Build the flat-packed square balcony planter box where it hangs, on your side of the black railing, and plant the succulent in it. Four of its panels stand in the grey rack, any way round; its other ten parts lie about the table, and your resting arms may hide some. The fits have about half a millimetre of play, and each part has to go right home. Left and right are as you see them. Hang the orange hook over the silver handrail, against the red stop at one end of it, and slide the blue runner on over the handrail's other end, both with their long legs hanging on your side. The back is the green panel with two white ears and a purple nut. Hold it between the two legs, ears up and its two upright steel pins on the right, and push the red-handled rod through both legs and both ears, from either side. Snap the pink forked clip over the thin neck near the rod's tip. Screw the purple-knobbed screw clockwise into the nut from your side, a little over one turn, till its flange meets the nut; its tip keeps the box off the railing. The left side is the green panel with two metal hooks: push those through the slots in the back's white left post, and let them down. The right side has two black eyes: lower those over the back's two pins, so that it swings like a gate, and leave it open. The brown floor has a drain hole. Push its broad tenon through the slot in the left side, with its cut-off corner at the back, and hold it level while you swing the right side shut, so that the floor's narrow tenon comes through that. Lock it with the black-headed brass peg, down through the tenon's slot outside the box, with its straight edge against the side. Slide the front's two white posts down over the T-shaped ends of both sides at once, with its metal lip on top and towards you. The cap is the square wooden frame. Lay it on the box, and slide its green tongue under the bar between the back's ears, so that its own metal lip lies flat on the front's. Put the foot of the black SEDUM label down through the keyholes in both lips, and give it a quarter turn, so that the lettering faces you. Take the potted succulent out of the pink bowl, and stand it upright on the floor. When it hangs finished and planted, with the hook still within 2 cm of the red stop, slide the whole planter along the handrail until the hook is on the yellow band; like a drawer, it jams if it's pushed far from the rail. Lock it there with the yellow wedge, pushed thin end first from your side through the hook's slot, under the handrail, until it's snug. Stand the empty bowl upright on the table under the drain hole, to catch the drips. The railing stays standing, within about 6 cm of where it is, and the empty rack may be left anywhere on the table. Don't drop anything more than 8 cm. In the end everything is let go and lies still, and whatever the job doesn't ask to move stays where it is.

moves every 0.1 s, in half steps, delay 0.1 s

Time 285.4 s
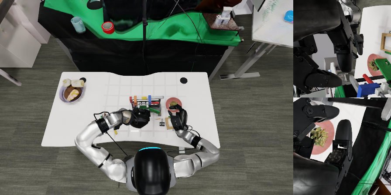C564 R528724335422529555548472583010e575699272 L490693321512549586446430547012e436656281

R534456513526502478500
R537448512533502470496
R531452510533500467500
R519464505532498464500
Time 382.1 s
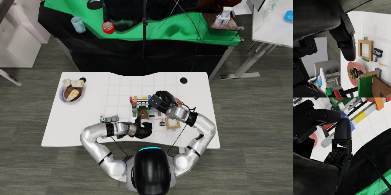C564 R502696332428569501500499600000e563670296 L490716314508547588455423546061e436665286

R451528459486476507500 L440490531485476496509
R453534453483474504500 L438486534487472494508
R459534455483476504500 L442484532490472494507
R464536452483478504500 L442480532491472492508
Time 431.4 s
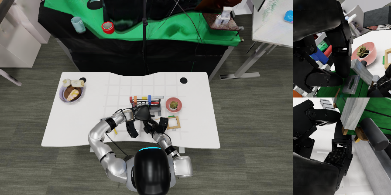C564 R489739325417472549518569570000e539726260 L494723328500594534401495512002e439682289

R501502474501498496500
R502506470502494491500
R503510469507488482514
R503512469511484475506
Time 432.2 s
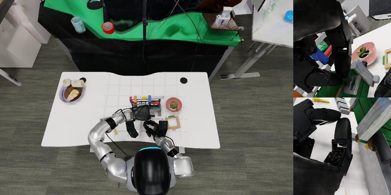C564 R489740317408483535520557580001e545726257 L494723328500594534401495512002e439682289

R525524461513480459507
R529524459512480461507
R533520454514478462507
R537514450512474463507
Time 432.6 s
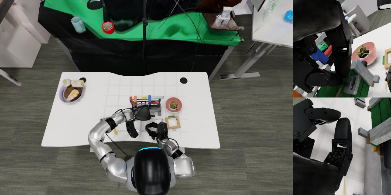C564 R492743311402500522520544588002e553723256 L494723328500594534401495512002e439682289

R537506443514470467509
R539498438515468473508
R540492442515468476509
R544488448516468477508
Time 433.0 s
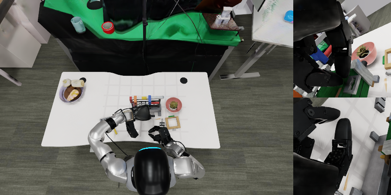C564 R498743300401515504508533594005e562718254 L494723328500594534401495512002e439682289

R552490473522474474509
R556494492524480471508
R563500521528490466509
R569506539530500465508
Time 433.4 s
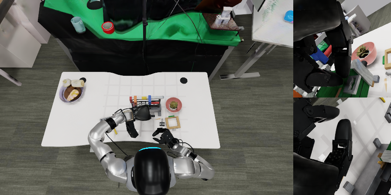C564 R506742295405529489495520598009e571711254 L494723328500594534401495512002e439682289

R570508556530508465508
R573512566529512462507
R559510552520512470507
R560510553519516471507
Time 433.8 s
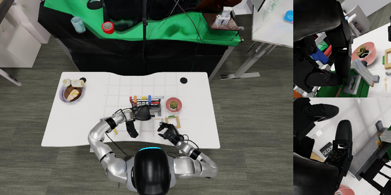C564 R514742303411545495497504600012e573708256 L494723328500594534401495512002e439682289

R566508558522518471507
R565508557519518471506
R565502560519520474507
R567498566519522474507
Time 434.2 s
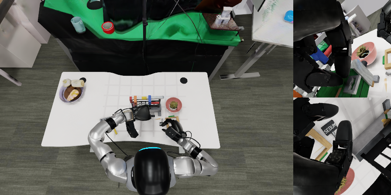C564 R520743311416554505502493600014e574707259 L494723328500594534401495512002e439682289

R568500565519522474506
R564496569516524477509
R561492577515526482508
R561488583514528486508
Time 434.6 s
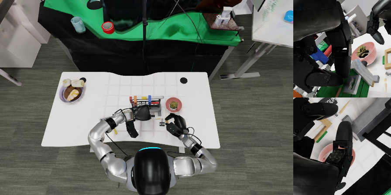C564 R525743321422560518509483598017e573708262 L494723328500594534401495512002e439682289

R530494567502518501507
R498496553492508516506
R470496530484498526506
R464498512483492527505
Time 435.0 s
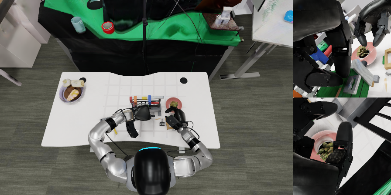C564 R524740331419555521514483598019e569710268 L494723328500594534401495512002e439682289

R464496499482490524505
R470494496486490523505
R478494498487492518505
R497498503492498509505
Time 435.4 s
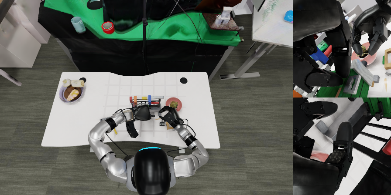C564 R514738330410542507505494600019e566712271 L494723328500594534401495512002e439682289

R502496504495500506505
R503496503496502505505
R499494504495500506505
R501494506496500505505
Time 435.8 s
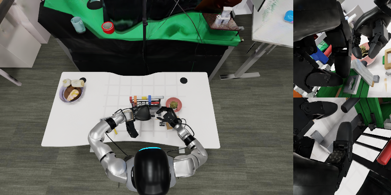C564 R511737328407536501500498600019e565713272 L494723328500594534401495512002e439682289

R502496507496502505505
R509500508497504503505
R509500508497504503505
R509498508497504503505
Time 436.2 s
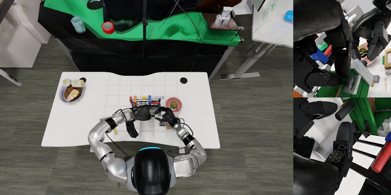C564 R508736327405532497496500600019e564713273 L494723328500594534401495512002e439682289

R509498508497504500505
R515498510498506499505
R517500511500506497505
R519502511500508497505
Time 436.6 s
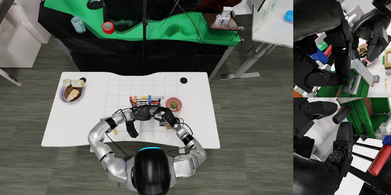C564 R507735326405530494495501600019e564713273 L494723328500594534401495512002e439682289

R519502511500508497505
R518502513500508497505
R517502511500508497505
R513504506500506497505
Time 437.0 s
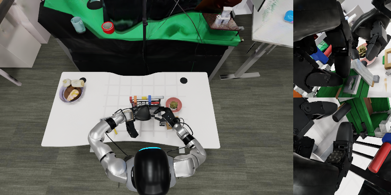C564 R508735327405530496496501600019e564713273 L494723328500594534401495512002e439682289

R507502504498502499505
R504502501498500499505
R502502501498500499505
R502498501501500498505
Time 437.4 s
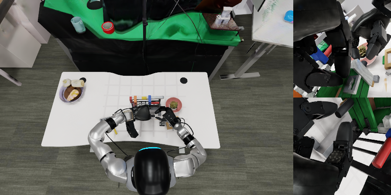C564 R509736328405531497498502600019e564713273 L494723328500594534401495512002e439682289

R500498500500500500505
R499498502502500501505
R497498500502500501505
R497498500502500501505
R498498499500500500505
R498498499500500500505
R488502498502498501500
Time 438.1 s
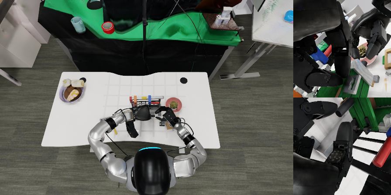C564 R509736328405531498498502600019e564713273 L494723328500594534401495512002e439682289

R483506499
R474510497
R473514495503498497500
R483512496
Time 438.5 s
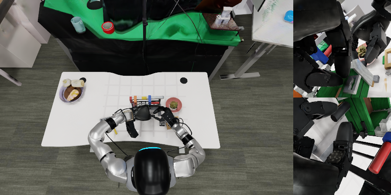C564 R506736328404529497497501600019e563714273 L494723328500594534401495512002e439682289

R487512497
R486510498
R488508498500500500479
R494506498500500500479
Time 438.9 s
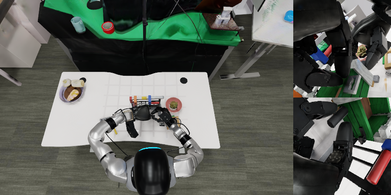C564 R503737327405530497497500600017e561715274 L494723328500594534401495512002e439682289

R498504499501500498487
R498504499501498498492
R498504499500498500492
R500504497498498499492
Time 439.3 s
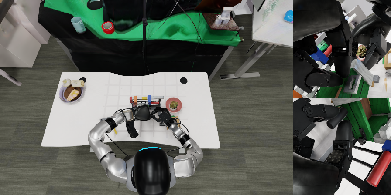C564 R503737328405530497497500600011e561716274 L494723328500594534401495512002e439682289

R500504497 L500502500
L500506500
L500508500
L502510501
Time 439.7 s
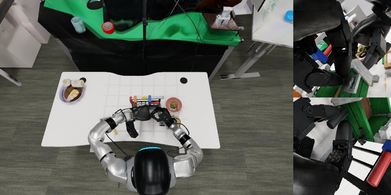C564 R503737328405530497497500600011e561716274 L494724328500594533401495512002e439682289

L502510501
L500510500
L497510500
L497508500
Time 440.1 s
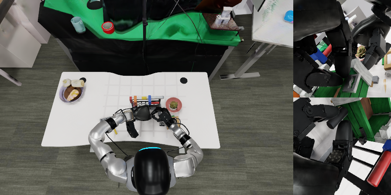C564 R503738328405531497497500600011e561715274 L495724328501594533401497513002e439683289

R498498499 L497508500
R498496499 L497508500
R498492499 L497508500
R498490499 L497508500
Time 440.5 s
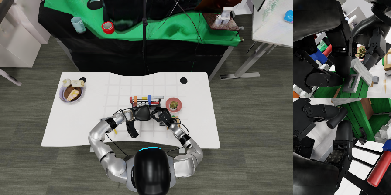C564 R503738328405531497497500600011e561715274 L495724328501594534401497513002e439683289

R498488499 L497508500
R498486499 L497508500
R497486500 L496510499
R497488500 L494510501
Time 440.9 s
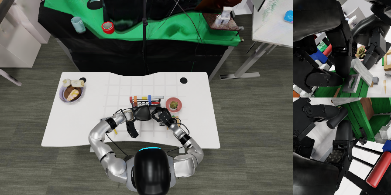C564 R503737327406533497498501600011e561715274 L495724328502594534401497513002e439683289

R496488502503500505492 L494510501
R496488502503500505492 L494510501
R496488502503498505492 L494510501
R496488502503498505492 L494510501
R497490500 L494510501
R497490500 L494510501
R496490502 L494510501
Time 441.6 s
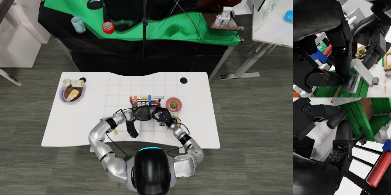C564 R503737327405532497498501600011e561715274 L495724328502594534401498513002e439683289

R496492502 L494510501
R496494502 L494510501
R496494502 L494510501
R497496500 L494510501
R497496500 L494510501
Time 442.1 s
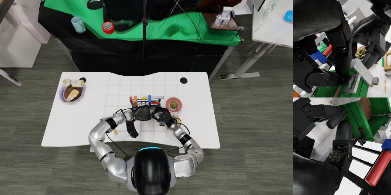C564 R503737327405532497497501600011e561715274 L495724328502594534401498513002e439683289

R497496500 L494510501
R497496500 L494510501
L496510499
L494510501
L494510501
R499498502500500500517 L494510501
R499498502500500500517 L494510501
R499498502500500500513 L494510501
R514520502494506492508 L496508499
R513522500494506492507 L496508499
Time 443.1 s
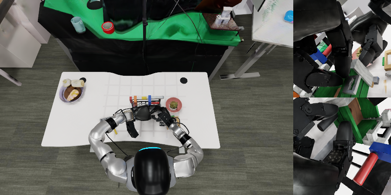C564 R501733327404528496495497600016e561715275 L495724328502594534401497513002e439683289

R511520499494504495506 L496508499
R508514499495504496506 L496506499
R507512498497502497505 L496506499
R506506499497502497505 L496504499
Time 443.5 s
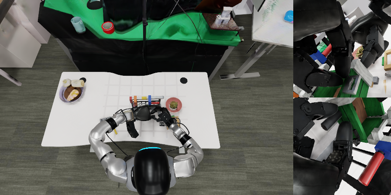C564 R502735327405530497496500600017e561715274 L495725328501594534401496513002e439683289

R503506500499500502505
R502506501499500507505 L503496500
R499508504500500516505 L502496501
R496510505501500524505 L502496501
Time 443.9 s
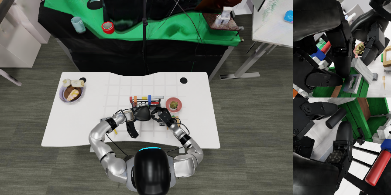C564 R503737327404528496497501600017e561716274 L494726328499594533401495512002e439683289

R497508503502500520505
R500508503502500520505
R500510503501498524505
R497508503499498520505
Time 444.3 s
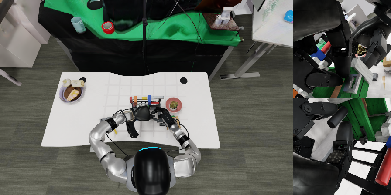C564 R502738328401517496496501600017e558718273 L494726328499594533401495512002e439683289

R500506503501500514505
R499502502501500511505
R497500500501500508505
R497498500501500506505
